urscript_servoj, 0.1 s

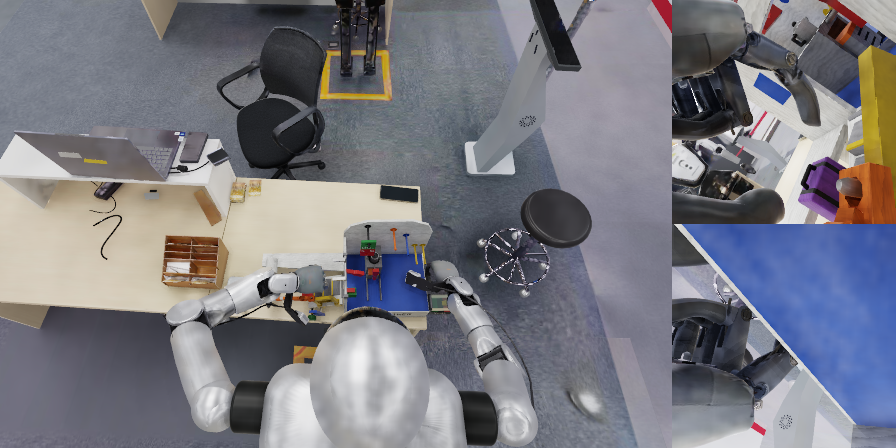R joints -28 -20 35 -55 42 6 2, 474 -261 21, 2 18 -98, 100 3 3, 11, tips 42 132 95, 40 148 115, 15 109 55, -1 115 59, -24 114 57. L joints -55 36 -81 -89 -74 0 -24, 387 140 134, 55 -3 -83, -1 100 -5, 47, tips 44 -115 100, 45 -160 130, 17 -105 64, 1 -110 63, -23 -110 63. Camera -19 39 1316, 47 3 -88, 4 -100 -1
servoj([-0.4840, -0.3545, 0.6062, -0.9551, 0.7302, 0.1107, 0.0273]) # right
rq_move(225) # right
set_thumb([0.042, 0.132, 0.095]) # right
set_index([0.040, 0.148, 0.115]) # right
set_middle([0.015, 0.109, 0.055]) # right
set_ring([-0.001, 0.115, 0.059]) # right
set_little([-0.024, 0.114, 0.057]) # right
servoj([-0.9555, 0.6369, -1.4171, -1.5521, -1.2863, 0.0057, -0.4182]) # left
rq_move(125) # left
set_thumb([0.044, -0.115, 0.100]) # left
set_index([0.045, -0.160, 0.130]) # left
set_middle([0.017, -0.105, 0.064]) # left
set_ring([0.001, -0.110, 0.063]) # left
set_little([-0.023, -0.110, 0.063]) # left

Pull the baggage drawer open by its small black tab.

servoj([-0.4850, -0.3627, 0.6036, -0.9497, 0.7273, 0.1094, 0.0156]) # right
rq_move(247) # right
rq_move(118) # left
set_thumb([0.043, -0.116, 0.099]) # left
set_index([0.045, -0.159, 0.130]) # left
